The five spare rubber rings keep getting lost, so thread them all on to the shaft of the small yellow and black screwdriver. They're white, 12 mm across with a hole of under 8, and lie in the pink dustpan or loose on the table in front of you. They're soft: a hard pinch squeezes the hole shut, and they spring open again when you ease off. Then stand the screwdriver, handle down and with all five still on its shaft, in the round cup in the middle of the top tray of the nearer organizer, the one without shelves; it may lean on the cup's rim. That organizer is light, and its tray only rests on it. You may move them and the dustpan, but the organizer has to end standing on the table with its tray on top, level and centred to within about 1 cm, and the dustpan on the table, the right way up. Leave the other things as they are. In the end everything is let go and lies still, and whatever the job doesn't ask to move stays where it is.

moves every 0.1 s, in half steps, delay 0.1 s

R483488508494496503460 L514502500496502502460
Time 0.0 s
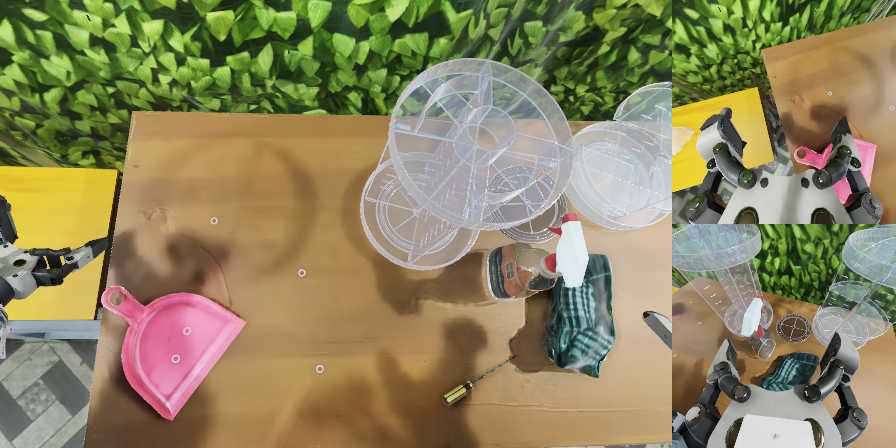C573 R613615263465524591593496537121e611656169 L414642291524561575596499471121e395652179

R466476516490494503460 L530502500493506505460
R422460524476488501460e579414500 L566506498486512514460e451448528
R387450528464482502460e606366509 L592510495480514519460e439428546
R359464515449484492464 L604518479475518523460
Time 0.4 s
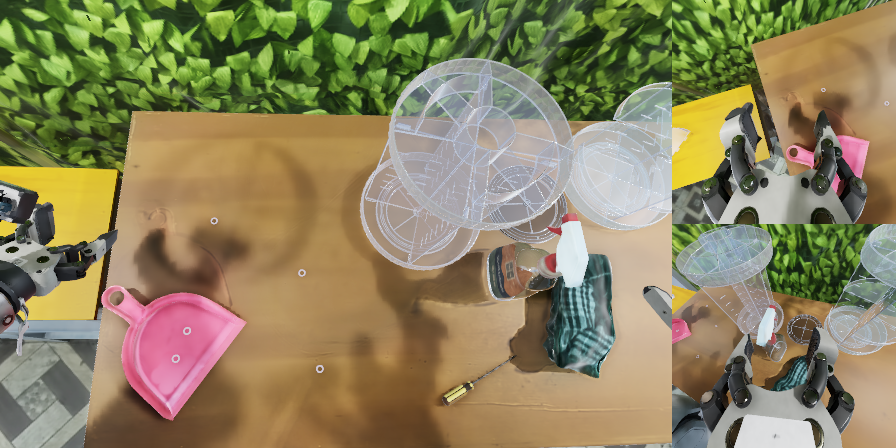C573 R603608267459532585591506542071e619645171 L422643290524568569594501467070e391647184

R351480500442490487478 L609522467472518522460
R362502475443496481493 L596520460474514517474e476434569
R384520460447504476500 L581518456477510513488e461406557
R409538445450508474500 L561518454479508513500
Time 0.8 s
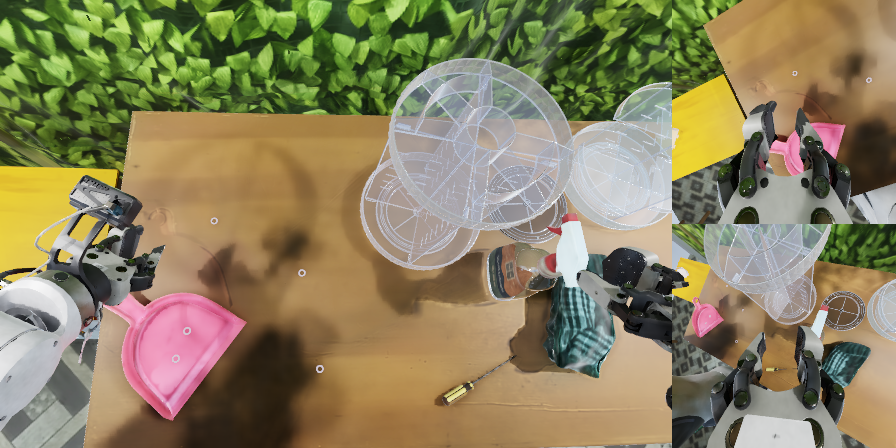C573 R572604265460568561591520537042e634610180 L444649282520584550590504457022e385633198

R428550438452512472500 L559514455479506509500
R447562432454516473500 L565510456478506505500e494426553
R461570428458518473500 L565504458480508502500
R473576425459518477500 L570500459482512502500
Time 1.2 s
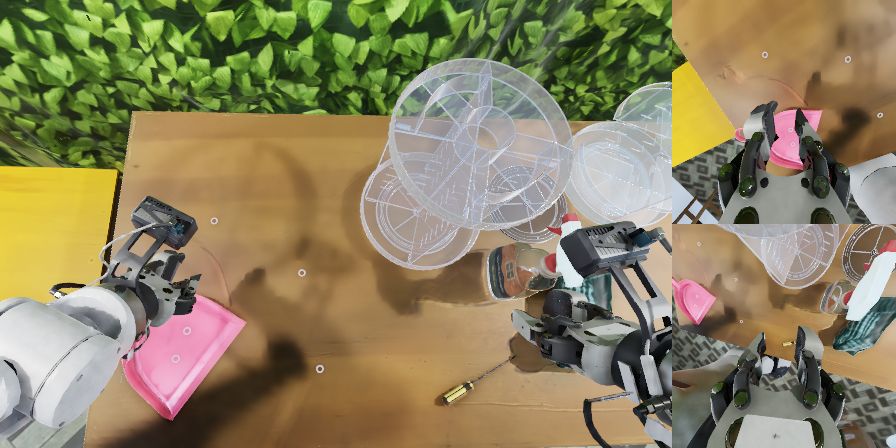C573 R561612255477588542596515522042e633589186 L456651273519591536589500454022e382619208

R480580422459520479500 L577502456482514504500
R486584421458524485500e465402494 L577504456483516508500
R488586421456526489500e444368473 L577506456483520512500
R502586431461542493500e430366472 L573512457484520518500
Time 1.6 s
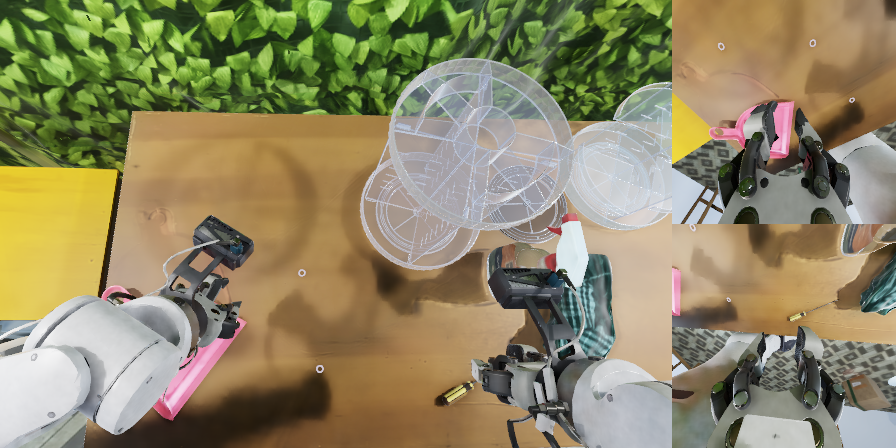C573 R554630239490599512600510501042e626571189 L473653262519596520583496444022e390607222

R500588437463548494500 L571518453482518520500e574428576
R504590453469558496500 L569530451483516522500
R504594463473566497500e462462533 L569538455487514522500
R522588481483568492500e460464533 L572548447484514518500
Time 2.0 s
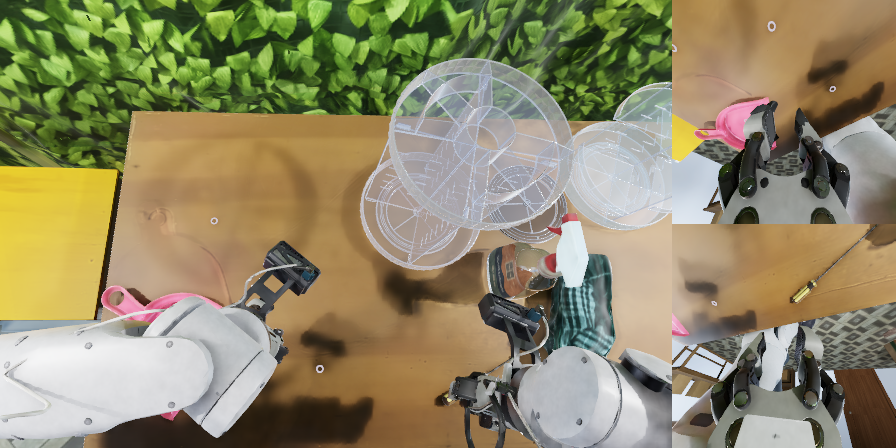C573 R552645233491599496593507465042e617556189 L486657254508599508577499436022e403598235

R533582492486568488500 L572550445486512514500
R548568498492560481500 L564550446487508508500e583496532
R554558499495550478500e422450538 L558548447487508506500e571498524
R544538501498534482500e429456529 L538532467493506505500
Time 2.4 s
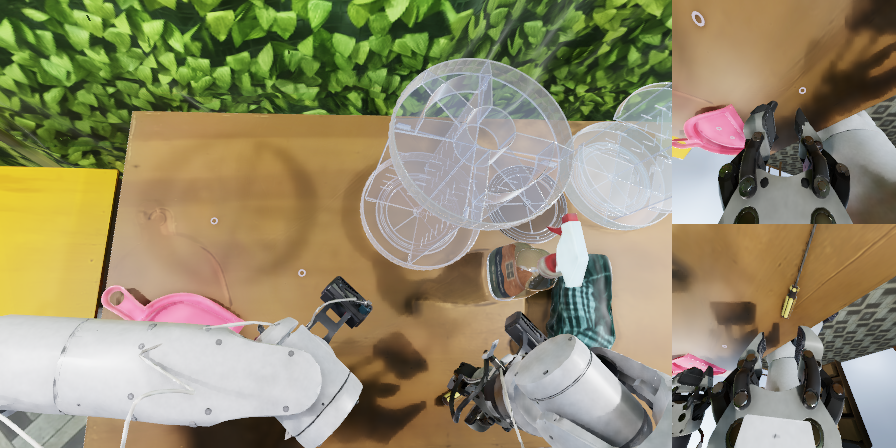C573 R558661234495600492568498426042e608549196 L500667242501600497572497431022e420598243

R540524497498522484500 L527522477494504503500
R520510500499510492500 L513512488
R508504499 L503506496e504488502
Le500486500
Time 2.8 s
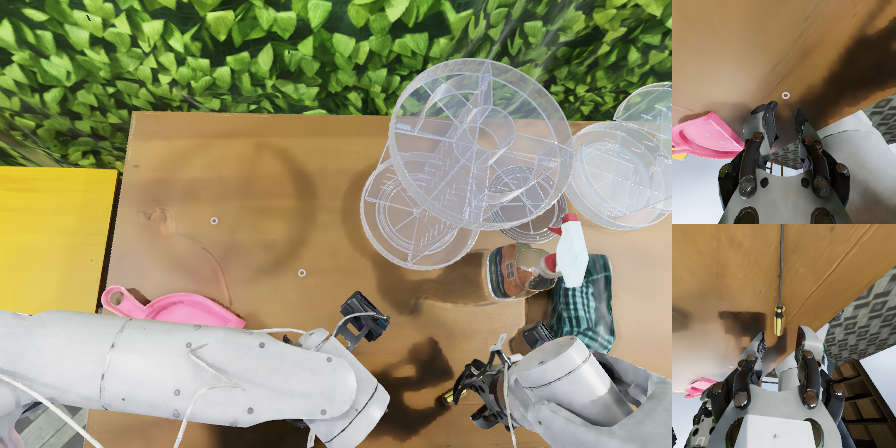C573 R564665234502600491557492418042e600544200 L504670238499600493571496429022e427598245

hold
hold
hold
hold
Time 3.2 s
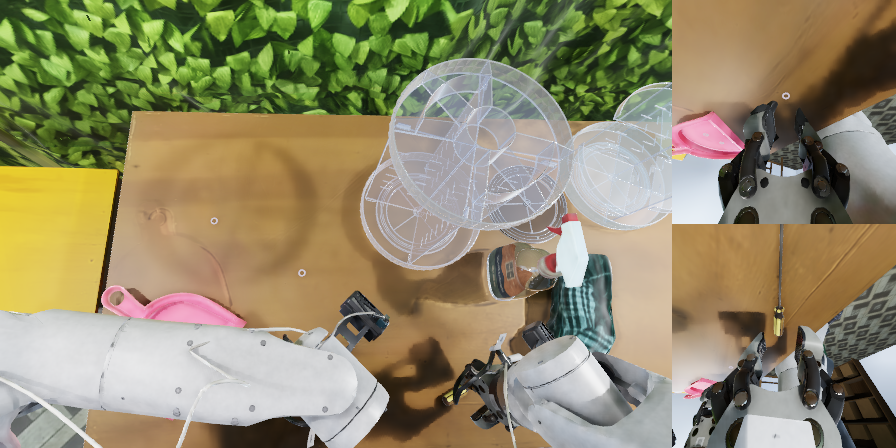C573 R564665234502600491557492418042e600544200 L504671239499600494571496429022e427597245

hold
R502502502 L500504500
R504506502502500498500 L500506500
R504508503 L500510500
R504510500502500498500 L502512500e504478500
R504510502502500496500e479492513 L502514500e506470499
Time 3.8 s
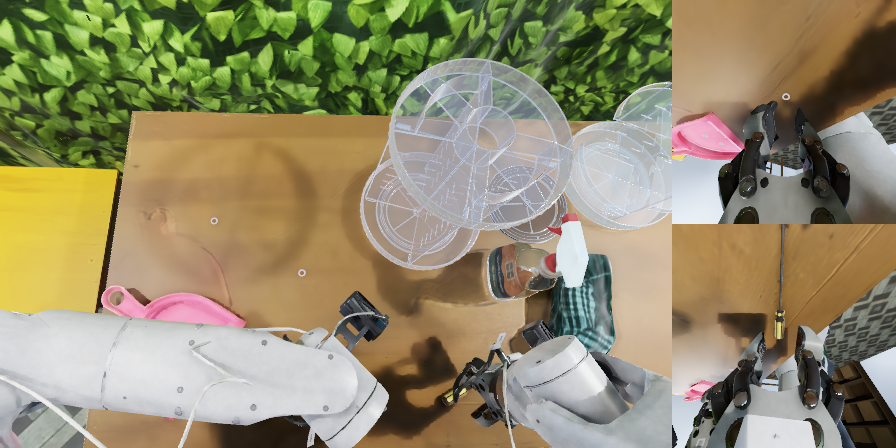C573 R565666235503600493556492418042e599544201 L504672238499600492571495429022e428596245

R504508500e477492511 L497506506
R504508498 L498506504
R504508502502500498500 L500510502
R504510503 L500512502e504482500
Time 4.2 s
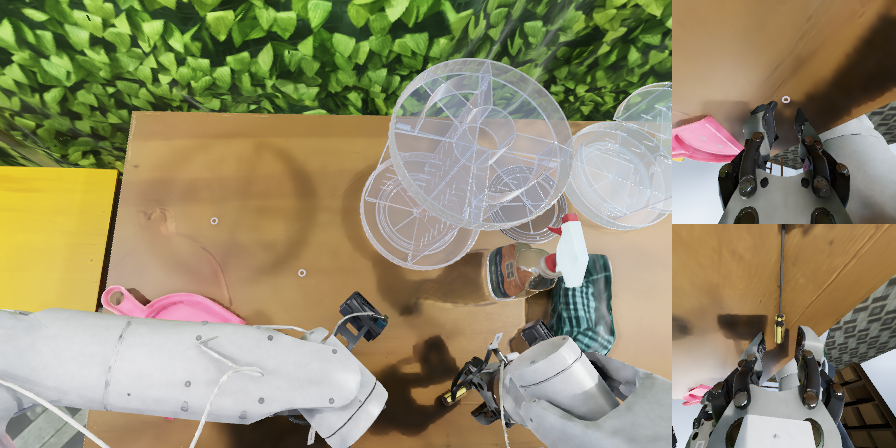C573 R566668235505600493556491418042e597544203 L504673239499600494571496429022e429593245

R502508500 L500510500e506476499
R500508498 L498506504
R500508502502498498500 L500510502
R502510502 L500512502
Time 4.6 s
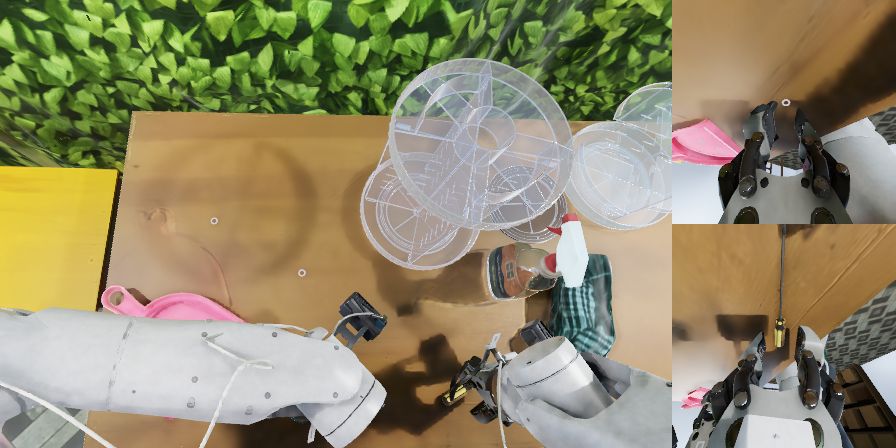C573 R566670236506600494556492418042e596544205 L504675239499600494571496429022e430591245

R500506498 L500510500
R500506498 L500508500e502490500
R500510498 L500510500e504488500
R500512498 L498512502
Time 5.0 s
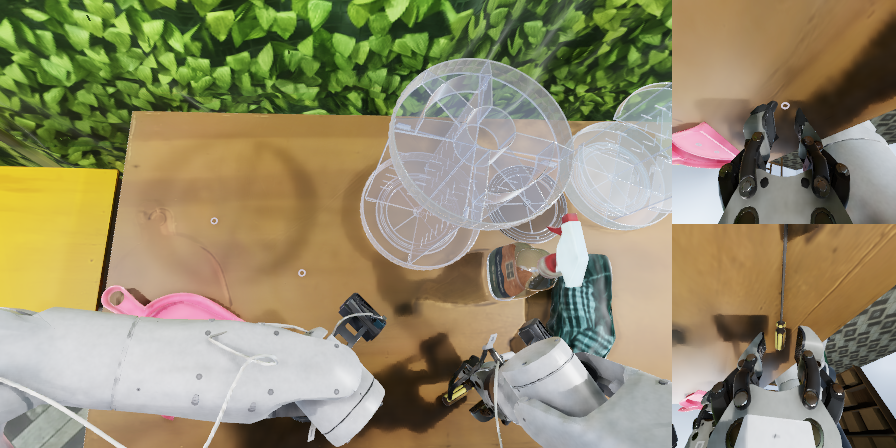C573 R566671236507600494557491418042e596545206 L504677238499600493571496429022e430591245

R500506498 L500508502
R498506500 L500508500
R498508502 L500510500
R498508500 L500510498
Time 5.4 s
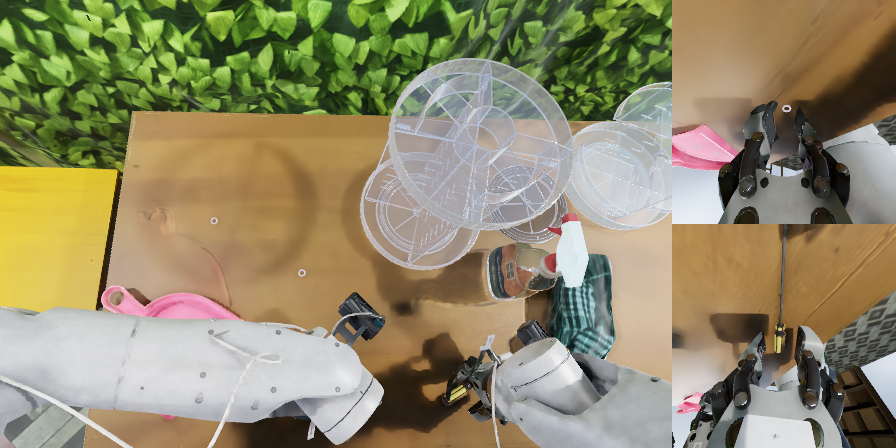C573 R566672236507600494557491418042e596546208 L504679239499600494571496429022e431591245

R500506500 L502508500e506488499
R498506500 L502508500e506484499
R498506500 L498506504
R498506500 L498504502
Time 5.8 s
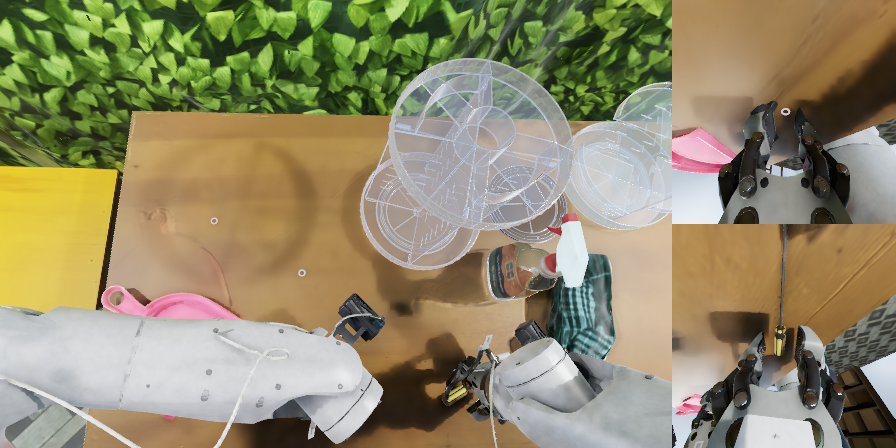C573 R566674235507600494557491418042e596546209 L504680239499600493571496429022e432590245

R498504502 L500504500
R498504502 L502504500
R498506502 L500506500
R500506500 L500508500e506486499
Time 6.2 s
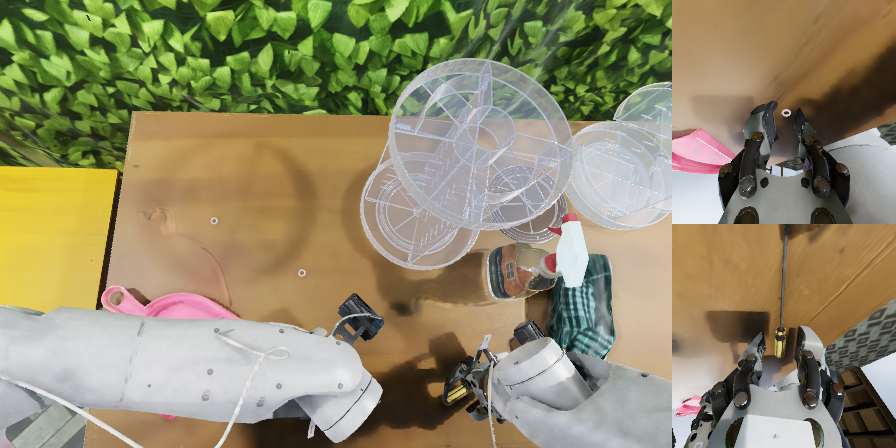C573 R566675236507600494557491418042e596547210 L504681239499600493571496429022e432589245

R500506500 L500508500e508482499
R500500500 L500500500
R500500500
L500498500
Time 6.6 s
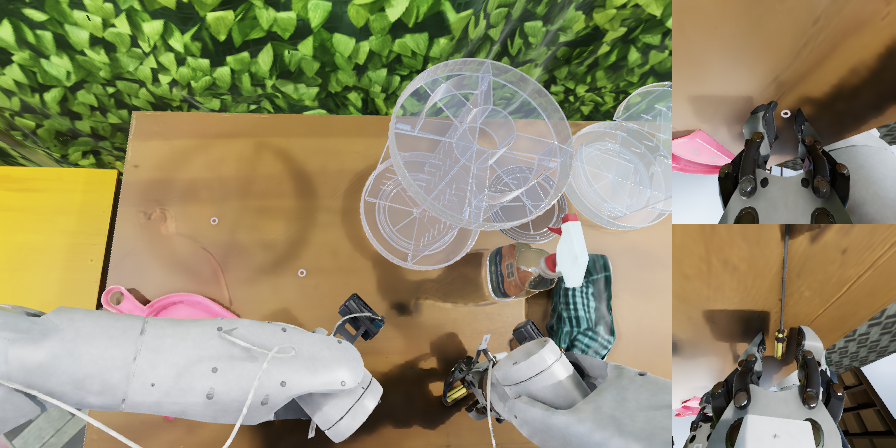C573 R566675236507600494557491418042e596547211 L504681239499600493571496429022e433587245

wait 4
R498500498 L500502500
R496502497
R496502497500500500460 L500504500500500500488
R498500496498500500460 L500502500500500500488
R500498498500500500471 L500502500500500500492
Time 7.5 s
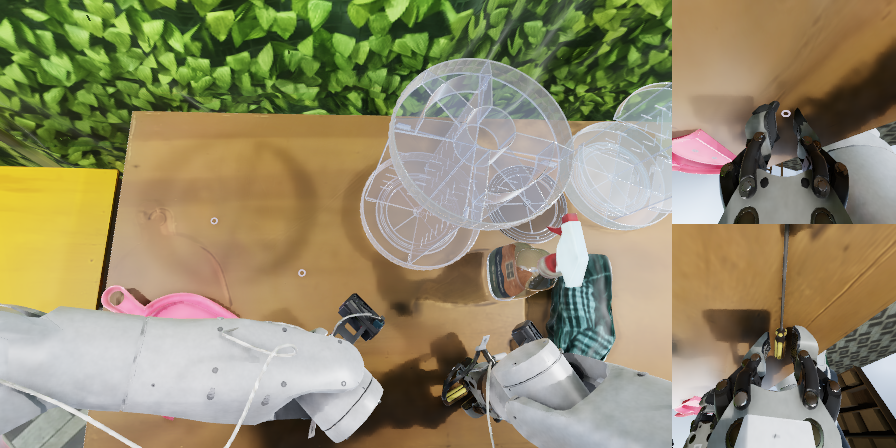C573 R566675235506600494557491418022e596548211 L504681239499600493571496429015e433587245

R500500500500500500486
R500500500500500500486
R500500500500500500486
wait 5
R500490500
R500482500
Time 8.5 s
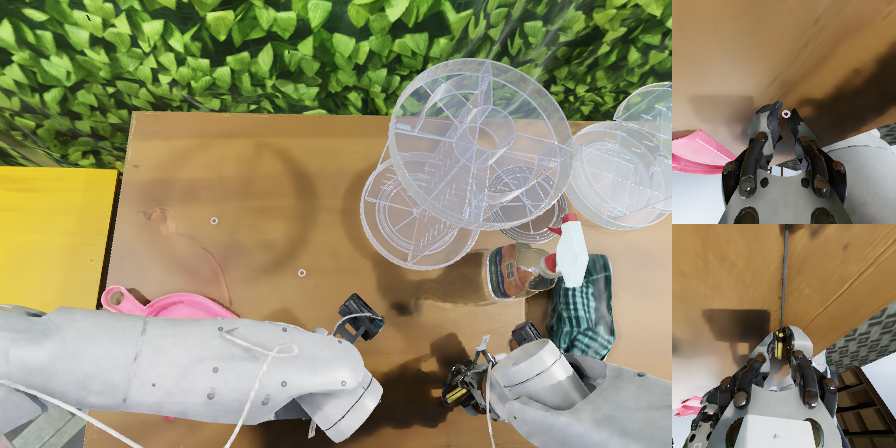C573 R566675235506600494557491418014e596547210 L504681239499600493571496429010e433587245

R484470498499498506490 L500492500
R465464496498496514490 L500482500e503470496
R430460501499486526490 L496454502500498498500e493450489
R403460502500478536490 L491432509
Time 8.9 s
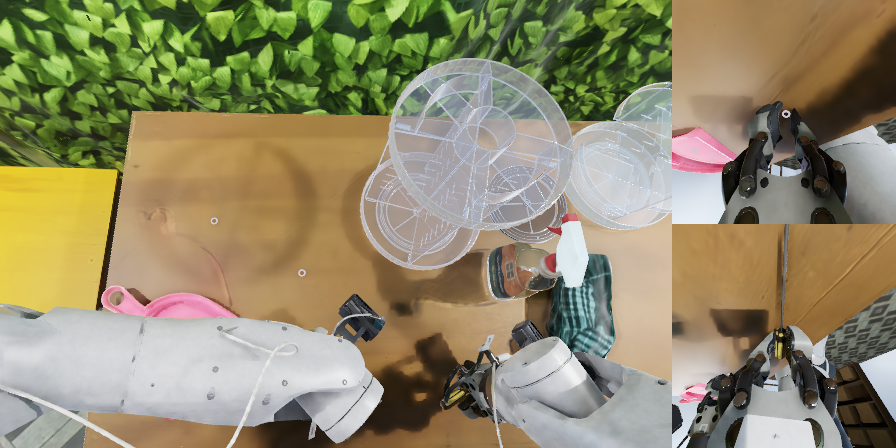C573 R559668235497600493561496421014e599546205 L504678238499600493571495430010e431583244

R391468511509466541490 L474418517500492496500
R390476522519460542490 L459412523499488494500
R399484528528454535490 L440416536499482492500
R411492531534450530490 L430422539497480490500
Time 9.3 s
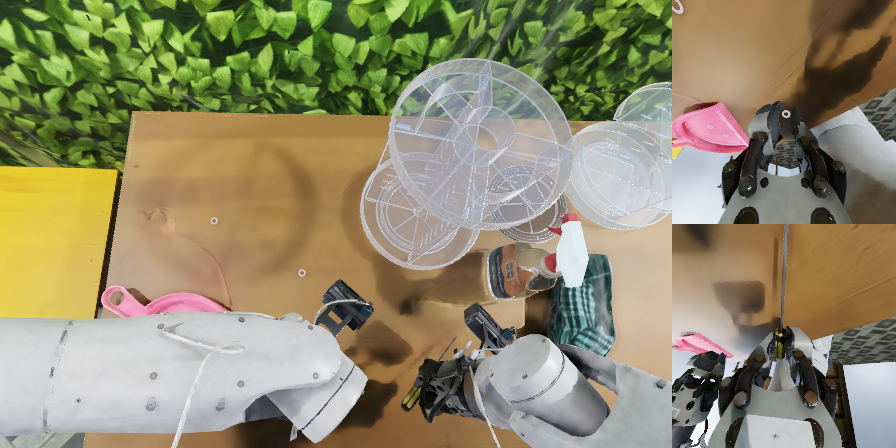C573 R541662237474597499576520439014e605550204 L498664241502600491575493434010e423575240

R420498534541446523490 L424426539497478488500
R426500539547446520490 L426426539497480488500
R426498539550446516490 L426426539497480488500
R428500539554448514490 L424426541497478490500
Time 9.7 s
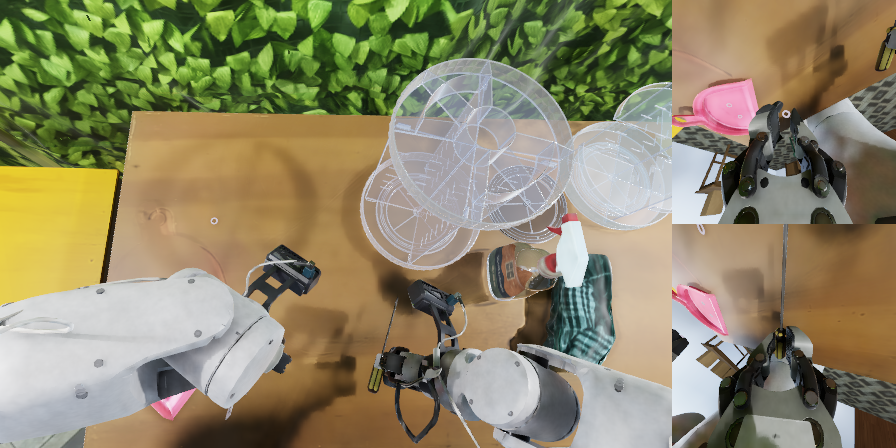C573 R524660245454587519587549490014e606556212 L481648250512599488583484447009e403570228

R428496537556448513490e483522546 L426432539497478490500
R429496531554450514490e482526547 L432436537499480490500
R427496527554454516490 L445456529499486494500e469484457
R428502521554456514490 L459472523500492496500e484482470
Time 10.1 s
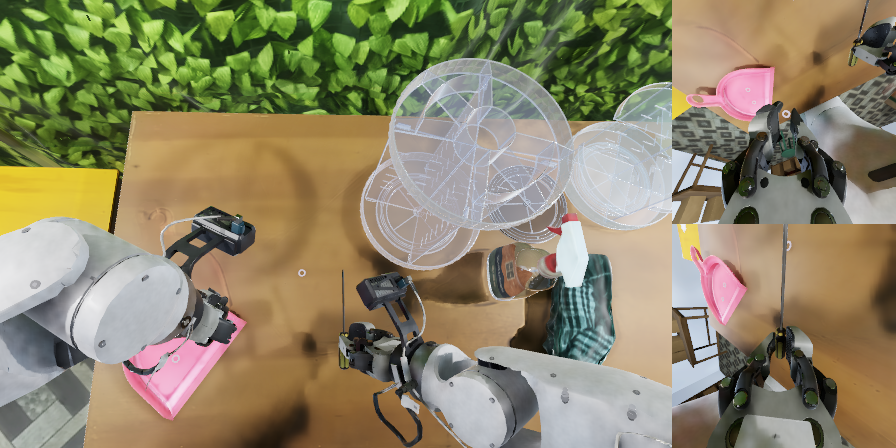C573 R510659250436569533576550542014e601560222 L468637256519597488588478458009e393569219

R431510514556460513490 L473486513
R433514512558462513490 L483492508
R438520502556464513490 L492496501
R441522497558466515490e459576563 L496496500e505480491
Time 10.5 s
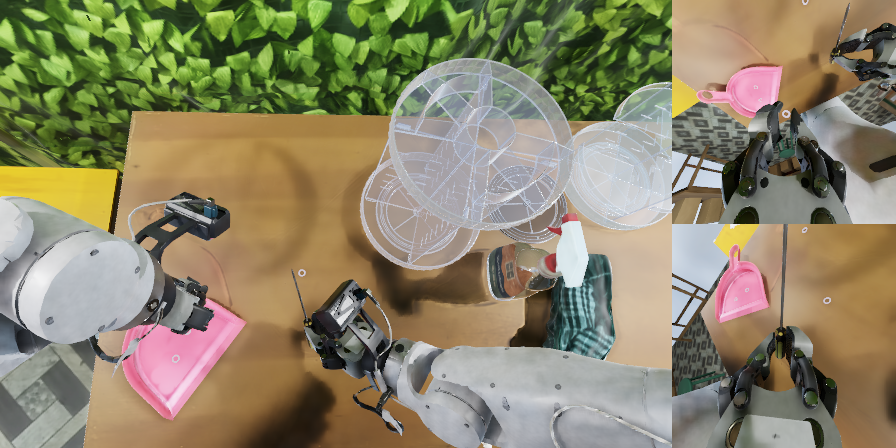C573 R498661253419545538554529579014e592569233 L465635258520597488588477459009e391567215

R452520486554470516490e468580554 Le509476491
R457514479551474518490
R466510472542478515490
R472510467536482512490
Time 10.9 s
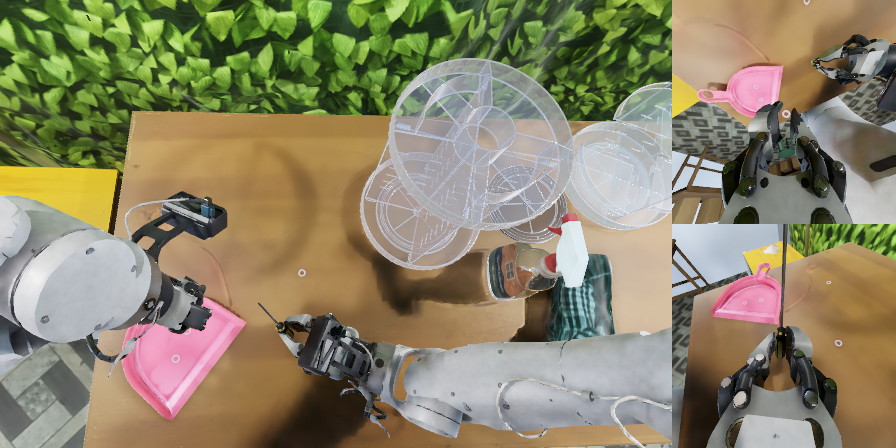C573 R491664251409523535537503593014e586580242 L464635258520597488588477459009e392565214

R481506474523488509490
R490506481513490506490 Le509478493
R497504492506496503490 Le509478493
R500504498
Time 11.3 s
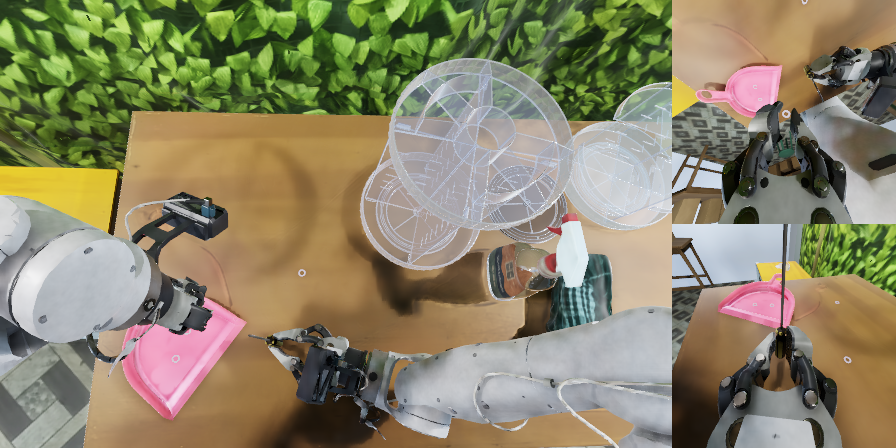C573 R488666246405512530529490595014e582586245 L465635258520597488588477459009e392563214

hold
hold
hold
hold
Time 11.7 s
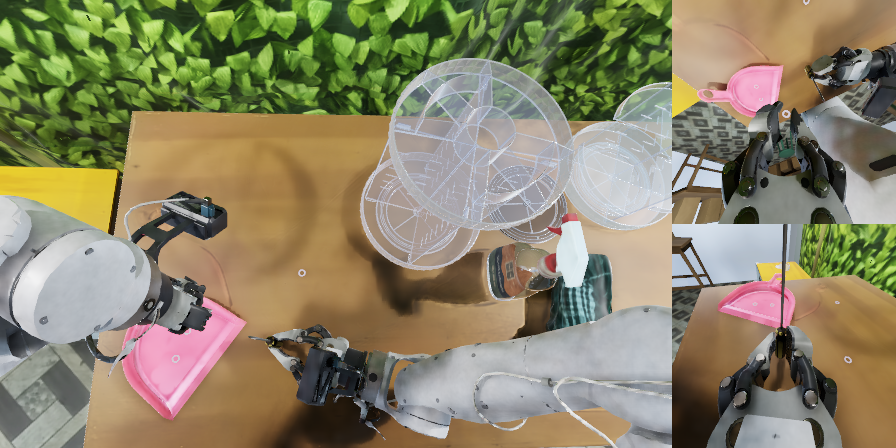C573 R488666246405511530529490595014e581587245 L464635258520597488588477459009e393563213

hold
hold
hold
hold
